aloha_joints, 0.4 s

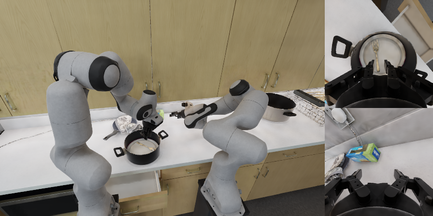R joints -53 70 43 -117 -47 199 -42, 665 -235 76, 63 53 -58, 25 -84 -49, 85. L joints -43 7 5 -145 10 152 45, 374 22 157, 6 7 -100, -68 73 1, 28. Camera -451 86 889, 83 -16 -53, -19 -98 0
[-0.743, 0.120, 0.087, -2.527, 0.175, 2.647, 0.794, 0.33, -0.920, 1.221, 0.751, -2.046, -0.812, 3.472, -0.725, 1.00]

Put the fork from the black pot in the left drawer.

[-0.717, 0.185, 0.085, -2.488, 0.117, 2.674, 0.849, 0.33, -0.920, 1.221, 0.751, -2.046, -0.812, 3.472, -0.725, 1.00]
